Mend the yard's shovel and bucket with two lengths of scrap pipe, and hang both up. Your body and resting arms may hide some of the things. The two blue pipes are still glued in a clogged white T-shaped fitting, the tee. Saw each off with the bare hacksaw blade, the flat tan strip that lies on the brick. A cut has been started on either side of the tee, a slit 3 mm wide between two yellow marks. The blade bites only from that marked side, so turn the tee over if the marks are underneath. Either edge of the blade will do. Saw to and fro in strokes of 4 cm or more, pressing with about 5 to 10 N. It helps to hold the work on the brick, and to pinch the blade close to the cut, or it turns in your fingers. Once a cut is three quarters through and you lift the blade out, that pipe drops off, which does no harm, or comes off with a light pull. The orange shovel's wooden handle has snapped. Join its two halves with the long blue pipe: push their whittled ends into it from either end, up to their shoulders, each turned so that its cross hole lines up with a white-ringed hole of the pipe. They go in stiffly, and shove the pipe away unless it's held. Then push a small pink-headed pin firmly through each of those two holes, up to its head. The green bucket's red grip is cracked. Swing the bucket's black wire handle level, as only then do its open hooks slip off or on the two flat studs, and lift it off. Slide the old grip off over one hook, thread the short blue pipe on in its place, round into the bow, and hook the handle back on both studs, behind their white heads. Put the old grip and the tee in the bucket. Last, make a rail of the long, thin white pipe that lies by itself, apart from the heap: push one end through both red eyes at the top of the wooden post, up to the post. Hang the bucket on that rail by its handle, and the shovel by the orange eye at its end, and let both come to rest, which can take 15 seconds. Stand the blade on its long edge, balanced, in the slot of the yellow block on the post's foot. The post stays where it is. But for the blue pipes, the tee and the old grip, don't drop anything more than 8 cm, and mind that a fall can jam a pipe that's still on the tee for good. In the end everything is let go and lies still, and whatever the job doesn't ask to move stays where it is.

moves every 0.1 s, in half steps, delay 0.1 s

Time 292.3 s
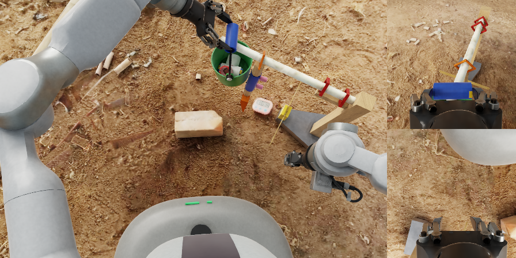C574 R577742289502600507402501519054e648632239 L530700367571570494491500400071e429635296

hold
hold
hold
hold
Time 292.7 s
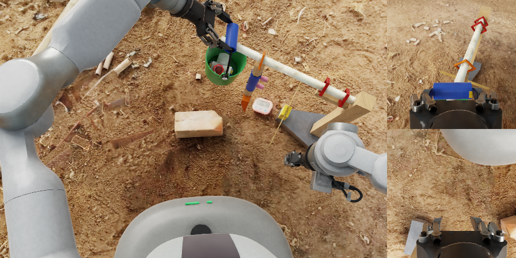C574 R577742289502600507402501519054e648632239 L530700367571570494491500400071e429635296

hold
hold
hold
hold
